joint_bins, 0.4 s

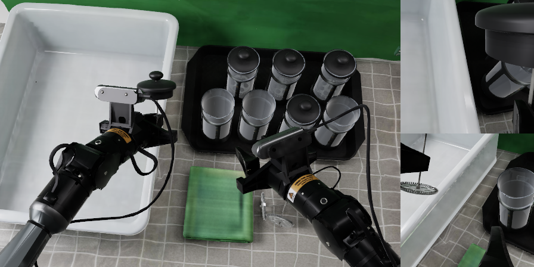R joints 36 76 -61 -1 19 11, 333 -47 270, 69 51 -51, 52 -84 -14, 46. L joints -22 82 -67 -6 29 -12, 392 134 236, 69 -33 -65, -19 -94 27, 4. Camera 14 21 1014, 42 3 -91, 8 -100 0

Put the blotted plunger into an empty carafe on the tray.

149 124 115 129 151 134 119 109 114 162 126 88 135 0
